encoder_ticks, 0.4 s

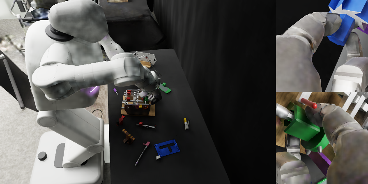R joints 114 -2 -60 81 -20 5 -25, 406 2 93, -48 10 -87, -85 16 49, 18, tips -43 -81 195, -42 -108 196, -24 -78 97, -5 -82 91, 16 -87 80. L joints 47 -44 2 71 5 13 16, 431 147 95, 30 -94 18, 42 -4 -90, 14, tips -41 84 193, -43 107 194, -25 77 99, -5 79 94, 14 83 85. Camera 259 -829 1058, 8 68 -73, 99 -12 0
3347,2023,1370,2965,1825,2100,1760,18,-43,-81,195,-42,-108,196,-24,-78,97,-5,-82,91,16,-87,80,2587,1543,2072,2858,2103,2195,2226,14,-41,84,193,-43,107,194,-25,77,99,-5,79,94,14,83,85

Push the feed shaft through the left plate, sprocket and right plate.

3347,2023,1370,2965,1825,2100,1760,0,-43,-81,195,-42,-108,196,-24,-78,97,-5,-82,91,16,-87,80,2587,1546,2072,2861,2102,2189,2227,0,-42,83,193,-43,107,194,-25,77,99,-5,79,94,14,83,85
